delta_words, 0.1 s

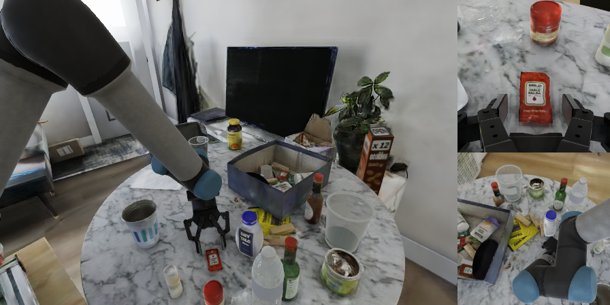R -77 529 441, 18 62 -77, -97 0 -22, 56. Camera 551, -2 46 89, 100 5 0

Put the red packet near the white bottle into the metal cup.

R down 2 near 2 tipaway 0 close 23
